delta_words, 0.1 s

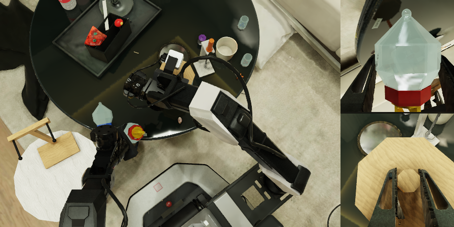R 19 818 383, 29 61 73, 93 0 -37, 22. L -129 912 205, 30 71 63, -52 -44 73, 66. Camera 992, 0 96 29, 100 0 0

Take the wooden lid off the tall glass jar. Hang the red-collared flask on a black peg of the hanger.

R up 3 away 1 tipaway 0 close 14 L right 16 up 3 away 18 ccw 3 tipright 5 close 14
